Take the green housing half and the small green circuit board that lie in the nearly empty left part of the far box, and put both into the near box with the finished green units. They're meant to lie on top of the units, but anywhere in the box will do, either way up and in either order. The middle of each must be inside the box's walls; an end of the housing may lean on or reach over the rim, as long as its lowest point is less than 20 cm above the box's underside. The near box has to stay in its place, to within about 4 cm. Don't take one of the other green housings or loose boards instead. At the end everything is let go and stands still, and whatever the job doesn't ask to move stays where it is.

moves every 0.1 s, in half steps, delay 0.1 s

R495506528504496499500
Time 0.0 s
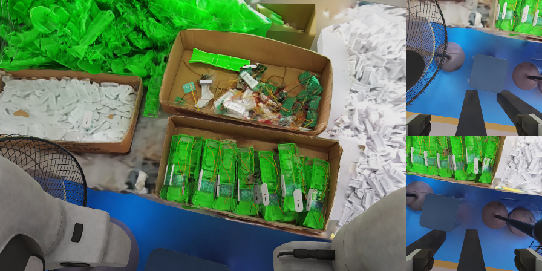C560 R551637271502600502600498494077e542552156 L451640276501600497600498494078e442552163

R489512555510494501500
R483522595515490500491
R479526615518488501491
R478526627521488499494
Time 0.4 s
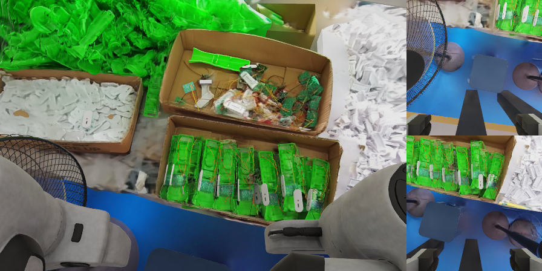C560 R549639284502599510600498500067e543549166 L451640276501600497600498494078e442552163

R477526622521488499500
R478524620521486499490
R478524620521486499500
R480526621521488499491
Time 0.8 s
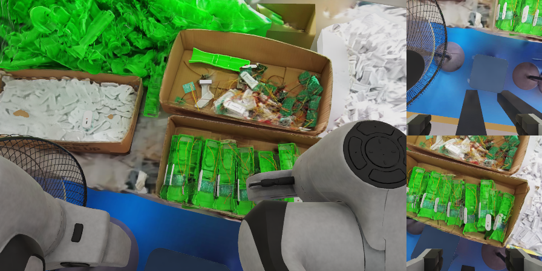C560 R544645310501597526599497510056e544546190 L451640276501600497600498494078e442552163

R480526621518488501500
R478526620518486501491
R477524622521486499500
R477524622523486500491
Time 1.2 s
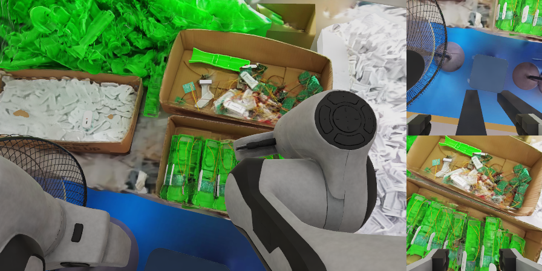C560 R539650334498592540598494519044e544550213 L451640276501600497600498494078e442552163

R477526622521486499500
R479526623520488501491
R479526623520488501500
R477526622521486499491
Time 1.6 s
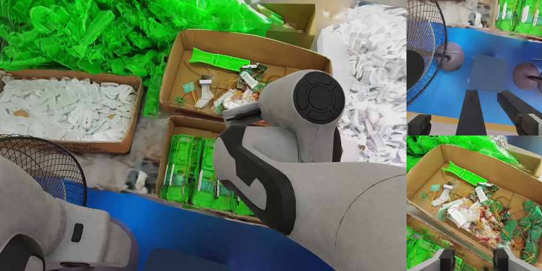C560 R535655359493584554596490527032e544561234 L451640276501600497600498494078e442552163

R479524623521486499500
R479528623518488501492
R479532623516488500500
R480540621515490500495
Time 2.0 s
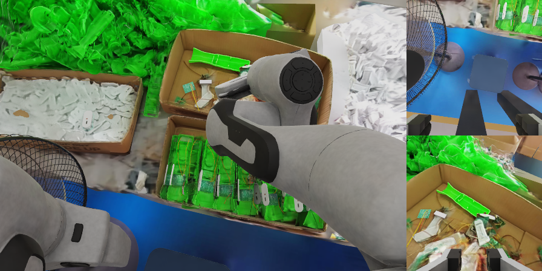C560 R530661384488576564593485535022e545578251 L451640276501600497600498494078e442552163

R479548617512494501500
R484552599506496500500
R483546585
R490530559
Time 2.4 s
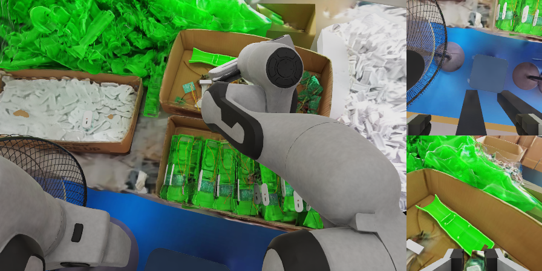C560 R526671405485571569591483538019e545601264 L451640276501600497600498494078e442552163

R495520542
R499510520
R500504506
R500500500
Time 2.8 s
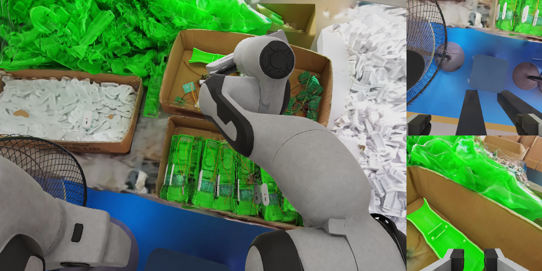C560 R525675412485571569591483538019e542615268 L451640276501600497600498494078e442552163

hold
hold
hold
R502506501501504502500
R503510503503508503500
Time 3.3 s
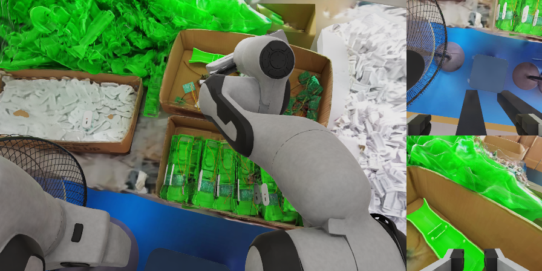C560 R525675412485571569591483537019e542615268 L451640276501600497600498494078e442552163

R503512503506508502500
R503512503504506501500
R505510505503506503500
R507510506503506503500
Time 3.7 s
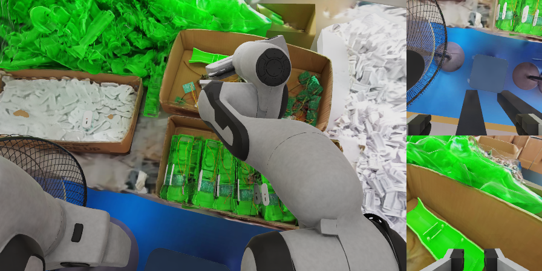C560 R526677412488569571593484532019e541617268 L451640276501600497600498494078e442552163

R503514505
R499514502
R501510504502502501500
R503508505
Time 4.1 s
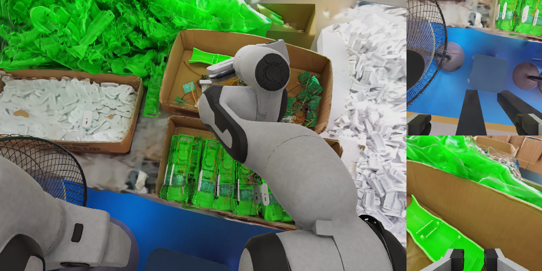C560 R527680413489568572594484530019e541619268 L451640276501600497600498494078e442552163

R501512504
R501510502
R501508502
R501510502
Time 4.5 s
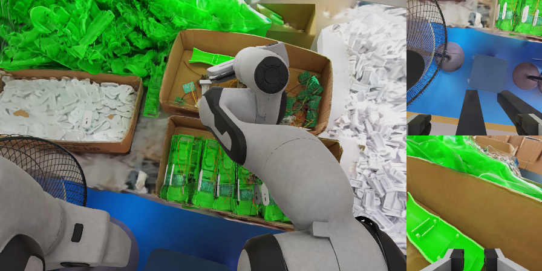C560 R527682413489568573594484529019e540622268 L451640276501600497600498494078e442552163

R501510504
R501510504
R501510502
R502510501
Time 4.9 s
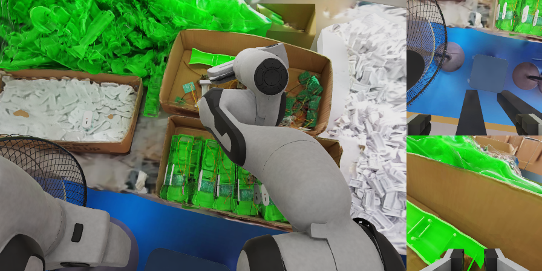C560 R527683414489567573594484529019e540624268 L451640276501600497600498494078e442552163

R500500500
hold
hold
hold
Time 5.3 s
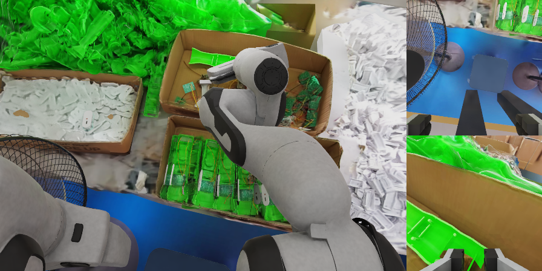C560 R527683414489567573594484529019e540624268 L451640276501600497600498494078e442552163

hold
hold
R501502498
R492504498500502500500
R484506500502506501500
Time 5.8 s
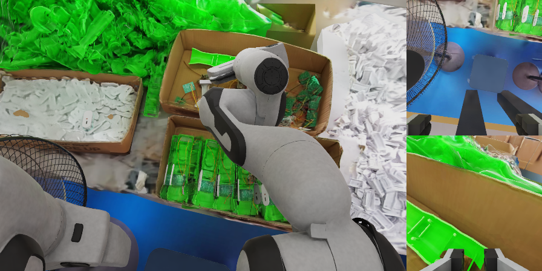C560 R527683414489568573594484529019e540624268 L451640276501600497600498494078e442552163

R476508498502510501500
R476510496502510501500
R484514491502512501500
R487514488501512502500
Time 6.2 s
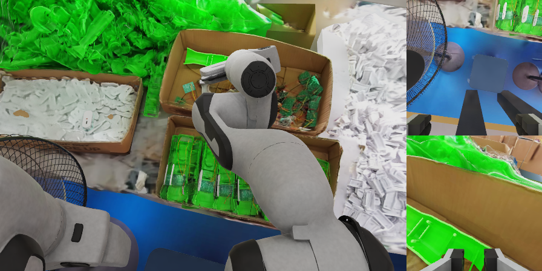C560 R523683413493566575596484523019e536624268 L451640276501600497600498494078e442552163

R484512483499514502500
R484510481498512501500
R490510483500510500500
R493512486500508500500
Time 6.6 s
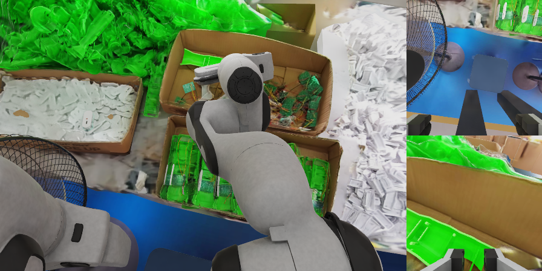C560 R521684411498566575598486515019e531621267 L451640276501600497600498494078e442552163

R495512486500510500500
R494512484500512500500
R494514484500508500500
R497514489
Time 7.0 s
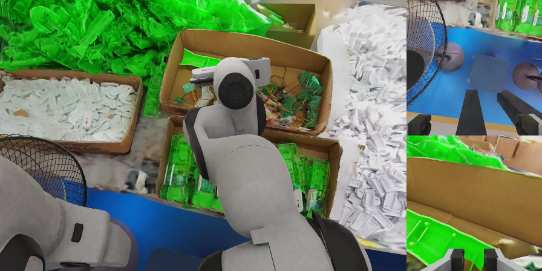C560 R520684409503565576599486507019e526619266 L451640276501600497600498494078e442552163

R500512494
R499508496
R499508496
R500500500500500500500
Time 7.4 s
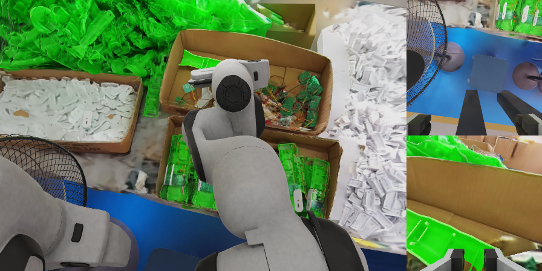C560 R519684408504564576599486506019e525618266 L451640276501600497600498494078e442552163

hold
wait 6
R498492499500498500500
R497482497498494499500
R495480497497476497540
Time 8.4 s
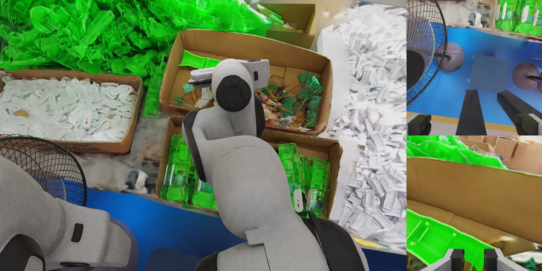C560 R519683408503564576599486507019e527618266 L451640276501600497600498494078e442552163

R496486499495460495540
R501494502495454497537
R501498502495454497515
R489498501495454497505
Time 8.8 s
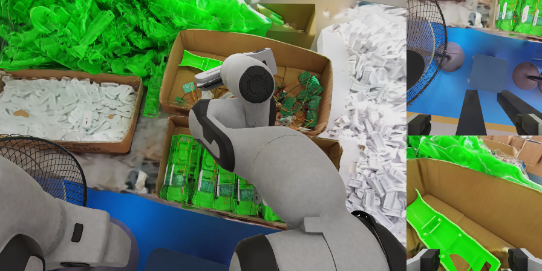C560 R519681408489567574594483530065e537614267 L451640276501600497600498494078e442552163

R487500501495454495500
R493502502495464497500
R493498502496474499500
R491498502498486499500
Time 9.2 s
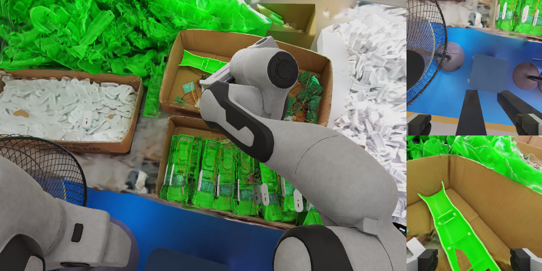C560 R518681408469571563578481559069e550617268 L451640276501600497600498494078e442552163

R494500500
hold
hold
hold
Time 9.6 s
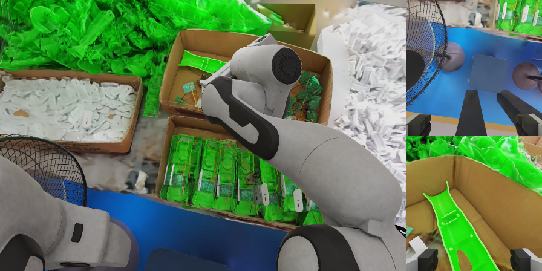C560 R517681408466571562576482562069e551619268 L451640276501600497600498494078e442552163

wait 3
R500510500
R499520502501500498500
R501526504
R503524505
R503512503
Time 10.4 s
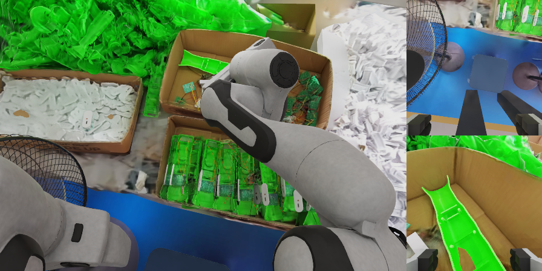C560 R517685409467571562576481563069e550622268 L451640276501600497600498494078e442552163

R501506502
R499504502
R499508496497490497495
R499506489494480492495
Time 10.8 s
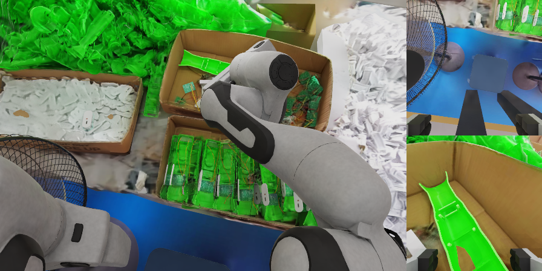C560 R517687409466571561575481564068e550624268 L451640276501600497600498494078e442552163

R499502487492476492491
R501502488492476492494
R493502488491476494491
R493502488493478494496
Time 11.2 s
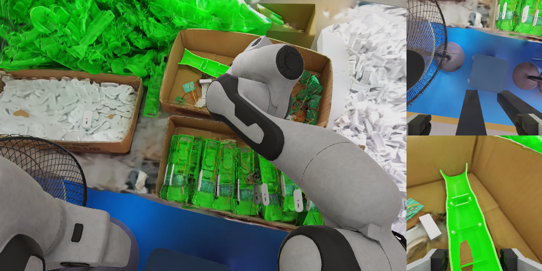C560 R517688407462576553563480575050e552623268 L451640276501600497600498494078e442552163

R500500494497488495491
R501500498498496499491
R500500500500500500491
R500500500500500500495
